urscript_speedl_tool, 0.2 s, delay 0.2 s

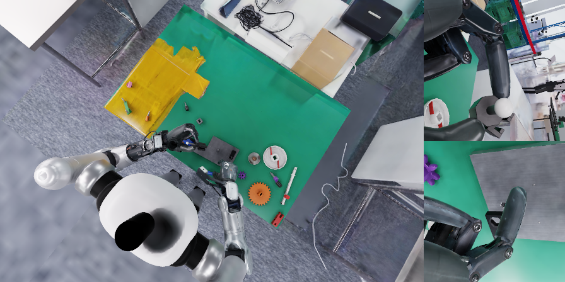R 35 1039 -2, -24 96 12, 40 -1 91, 40, tips 81 127 66, 56 136 145, 33 96 74, 11 104 76, -12 113 68. L -57 732 84, 79 -24 -57, -36 56 -74, 18, tips 44 -128 82, 5 -128 145, -10 -96 73, -31 -98 75, -50 -97 68. Camera 1117, 1 99 13, 100 -1 0

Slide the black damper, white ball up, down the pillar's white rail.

speedl(in_tool([-0.145, 0.001, 0.049, -0.05, -0.74, -0.14]), a=5) # right
rq_move(142) # right
set_thumb([0.000, 0.000, 0.000]) # right
set_index([0.000, 0.000, 0.000]) # right
set_middle([0.000, 0.000, 0.000]) # right
set_ring([0.000, 0.000, 0.000]) # right
set_little([0.000, 0.000, 0.000]) # right
speedl(in_tool([0.000, 0.000, 0.000, 0.00, 0.00, 0.00]), a=5) # left
rq_move(230) # left
set_thumb([0.000, 0.000, 0.000]) # left
set_index([0.000, 0.000, 0.000]) # left
set_middle([0.000, 0.000, 0.000]) # left
set_ring([0.000, 0.000, 0.000]) # left
set_little([0.000, 0.000, 0.000]) # left
